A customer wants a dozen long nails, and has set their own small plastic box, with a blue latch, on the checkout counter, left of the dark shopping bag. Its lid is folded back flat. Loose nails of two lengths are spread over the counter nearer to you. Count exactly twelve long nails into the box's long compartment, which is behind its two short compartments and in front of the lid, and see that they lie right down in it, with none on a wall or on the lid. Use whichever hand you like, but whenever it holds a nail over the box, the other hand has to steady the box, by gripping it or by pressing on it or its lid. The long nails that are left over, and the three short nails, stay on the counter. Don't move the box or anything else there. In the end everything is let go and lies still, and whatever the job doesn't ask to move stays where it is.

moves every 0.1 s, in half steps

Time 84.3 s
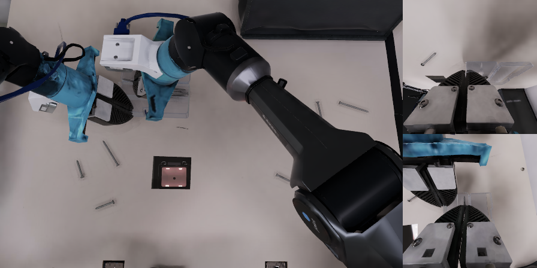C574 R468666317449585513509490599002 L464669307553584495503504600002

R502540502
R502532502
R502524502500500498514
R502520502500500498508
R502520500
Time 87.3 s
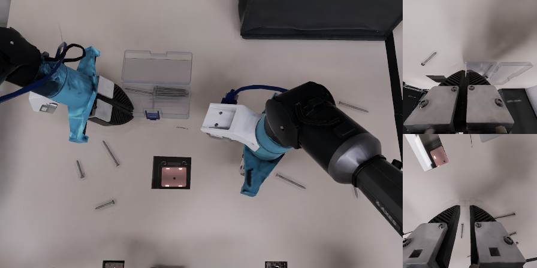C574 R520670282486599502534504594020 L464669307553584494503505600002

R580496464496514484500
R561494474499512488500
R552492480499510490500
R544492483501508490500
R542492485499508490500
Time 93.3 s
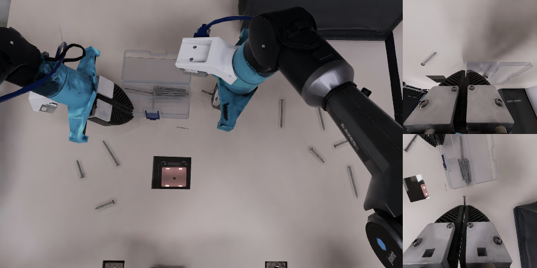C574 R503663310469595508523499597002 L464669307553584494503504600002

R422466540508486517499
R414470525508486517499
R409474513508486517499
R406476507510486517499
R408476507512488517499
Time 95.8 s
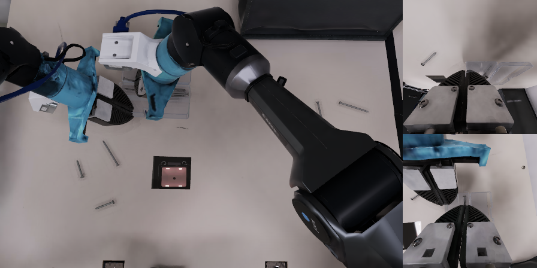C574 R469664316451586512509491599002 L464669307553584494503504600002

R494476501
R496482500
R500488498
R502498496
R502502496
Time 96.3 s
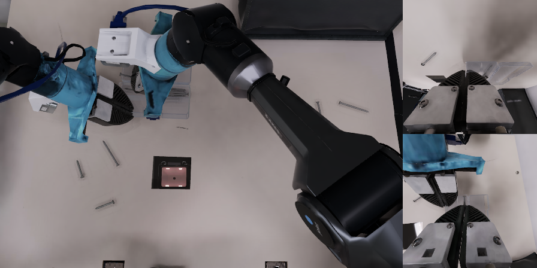C574 R468661317449585514509489599002 L464669307553584494503504600002

R502504498
R502506498
R502504498
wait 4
R500516500
R500530500
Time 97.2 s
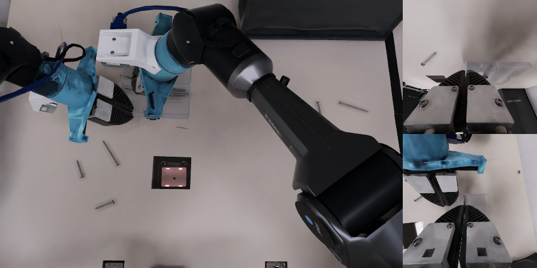C574 R469661316449585513508490599002 L464669307553584494503504600002

R500540500
R498546504
R498544504
R498542504
R498530504
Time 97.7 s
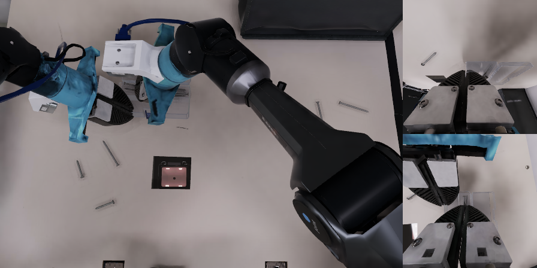C574 R469668316449585512508490599002 L464669307553584494503504600002

R499522506
R498516504500502500514
R500514504498502500508
R500514502
R502516496
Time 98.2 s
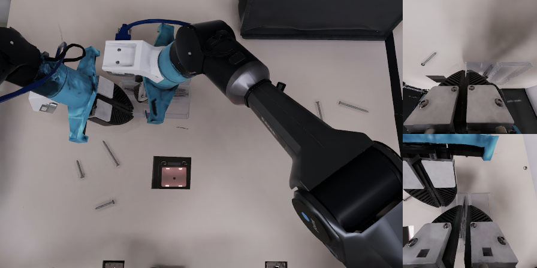C574 R468668317448585514509489599010 L464669307553584494503504600002

R502516498
R502516498
R502514498
R506498497496502497500
R509484495496504497500
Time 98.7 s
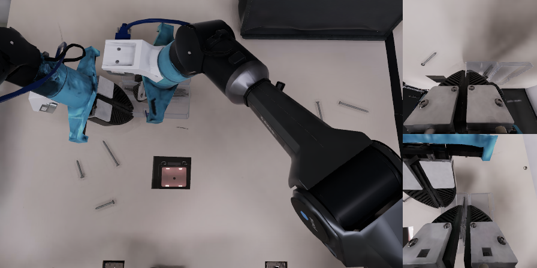C574 R468668317448585514509490599009 L464669307553584494503504600002

R533482488489514493500
R558484483483522492500
R578488476481530490500
R590494475478534489500
R595494482480536488500
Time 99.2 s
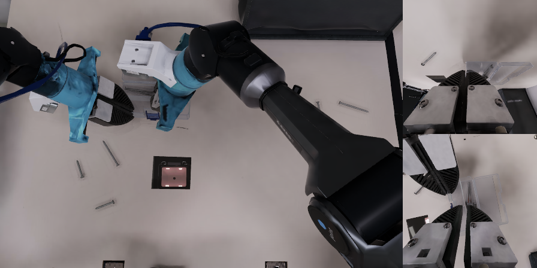C574 R478669311456589509524503597009 L464669306553584494504504600002

R595490486482538488500
R593486485485538490512
R592488481485538490512
R592490481484538488507
R603498485484540486500
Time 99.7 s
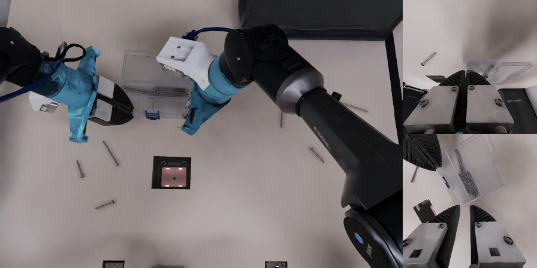C574 R495669306465593506548513587020 L464669307553584495503504600002

R600494492486540486500
R594488497491540489500
R592486497491540489500
R593486499492540487500
R593488501492540487500
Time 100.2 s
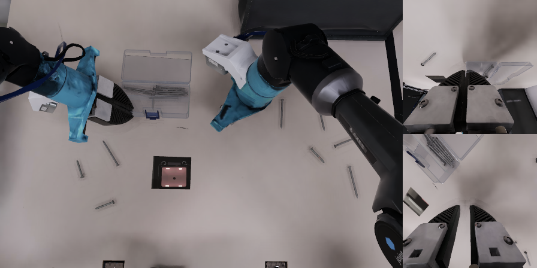C574 R512670305475597503570516569020 L464669307553584495503504600002

R595488503492540487500
R595488505494540487500
R597490504494540485500
R595490505494540485500
R597490504496540484500
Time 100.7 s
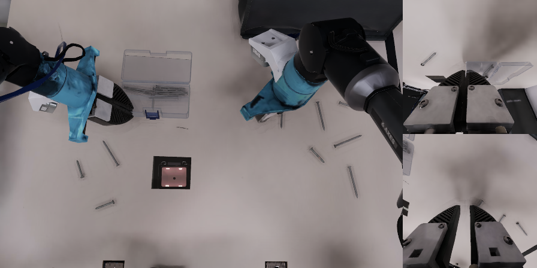C574 R529671305485599501588513547020 L464669307553584495503504600002

R595490505496540484500
R589488503498538484500
R569488504501530488500
R559488503503524490500
R551488504503520492500
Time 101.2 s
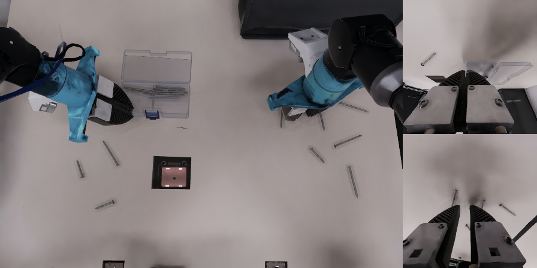C574 R542672305493600499596507527020 L464669307553584495503504600002

R547486504503518492500
R539486503503514492500
R535486504503512494500
R531486504503510494500
R531486504503512494500
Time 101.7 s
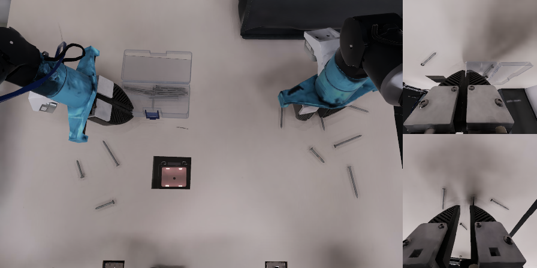C574 R547672305496600498598505519020 L464669307553584495503504600002

R529486505505510493500
R529486507505510493500
R529486507505510493500
R525486507505508495500
R521486506505506495500
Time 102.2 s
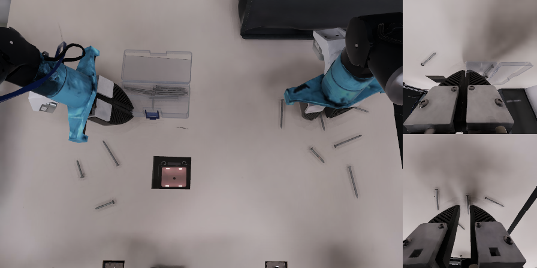C574 R550672306498600498599502514020 L464669307553584495503504600002

R517486504504504498500
R513486505504502498500
R513486505
R511486507506502497500
R509488507506502497500
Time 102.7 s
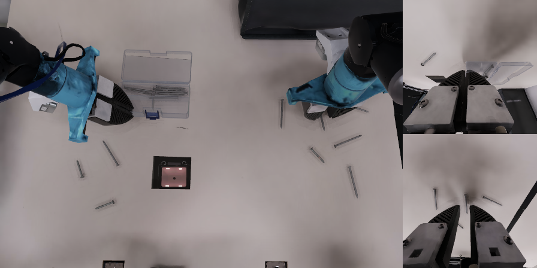C574 R551671306499600499599502513020 L464669307553584495503504600002

R507490505
R504494503
hold
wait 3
R496516498
R494530497500498500500
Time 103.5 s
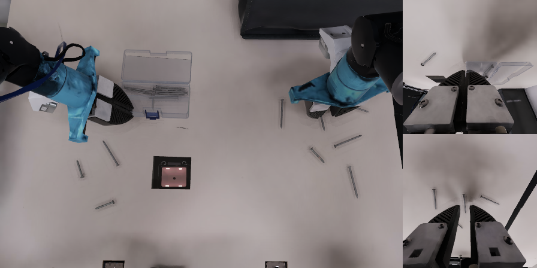C574 R552671306499600500599501512020 L464669307553584495503504600002

R492536499
R492538501
R494532501
R494526499
R494518499498498500493
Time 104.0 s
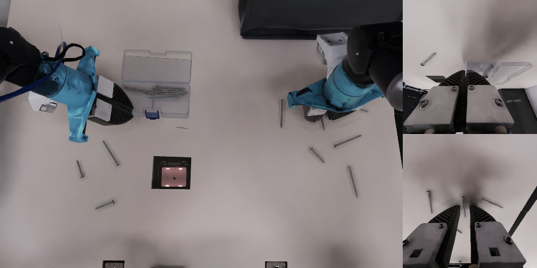C574 R552675306499600501599501512019 L464669307553584495503504600002

R494514499498498500493
R494512499498498500495
R494512499
R494512499
R494510499
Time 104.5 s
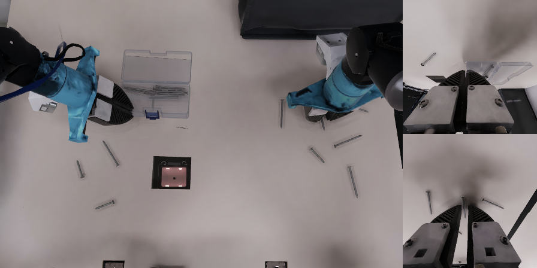C574 R552675306499600500599501512014 L464669307553584495503504600002

R496508498500498500486
R496508498498498500486
R498508498
R500508498
R502508498
R500506498
R500494498
R500480498
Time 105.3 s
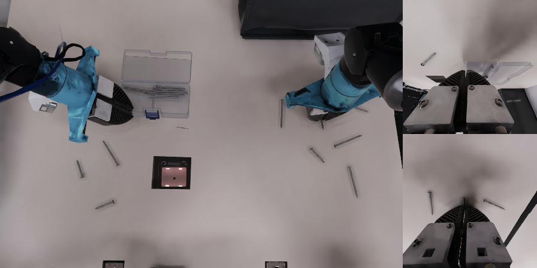C574 R551676306499600501599501513002 L464669307553584495503504600002

R486466500500488504499
R470452504503478508499
R443450509506468513499
R421448516510462515499
R409452517512460517499
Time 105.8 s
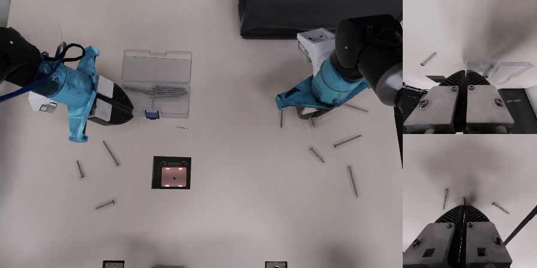C574 R544672306494600500596505529002 L464669307553584495503504600002

R407454517514460518499
R409456515514460518499
R409456517514460518499
R407456517514460516499
R407458517516460516499
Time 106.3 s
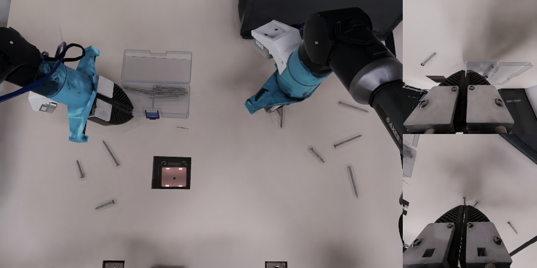C574 R527667308484599504583512554002 L464669307553584495503504600002

R407462515516460516499
R409464515516460516499
R407462517518460516499
R406460520520460518499
R406460520520460518499
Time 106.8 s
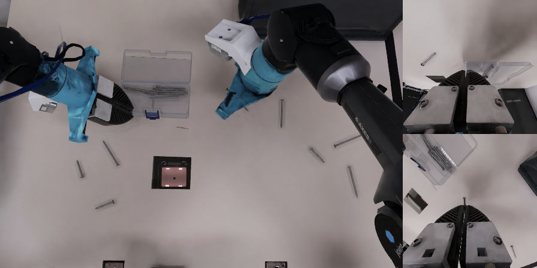C574 R510665309474596505565514575002 L464669307553584495503504600002

R406458520522462517499
R404460520522462517499
R404462520524462517499
R404464520524462517499
R404466520524462515499
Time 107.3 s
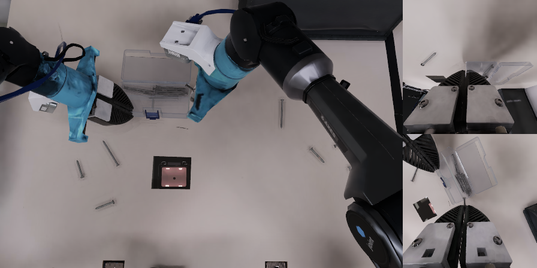C574 R494663311464593507542509590002 L464669307553584495503504600002

R404468520526464515499
R408470519526466515499
R431470514520476514499
R439470513520478514499
R445470513518480512499
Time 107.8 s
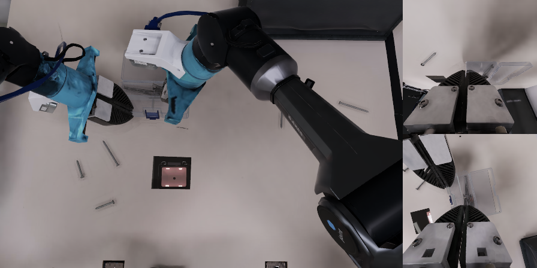C574 R480664313457590509523501597002 L464669307553584495503504600002

R447468514518482512499
R455468512515486510499
R461468511513488510499
R465468510513490508499
R467466510511490509499
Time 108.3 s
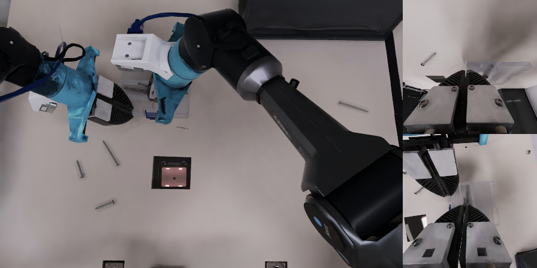C574 R475665314454588510514496599002 L464669307553584495503504600002

R467466508511492509499
R469466508511492509499
R469466508511492509499
R471466508511492509499
R477466509509494509499
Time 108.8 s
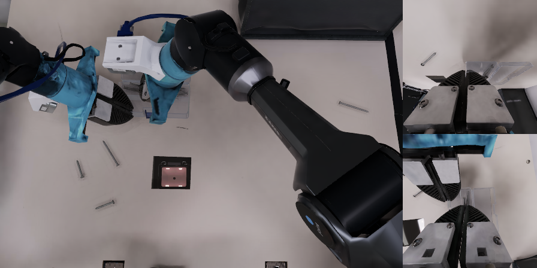C574 R471665314453588511510493599002 L464669307553584495503504600002

R483466506507496509499
R485466508507498507499
R487466508507498507499
R489466507507498507499
R491470505505500505499
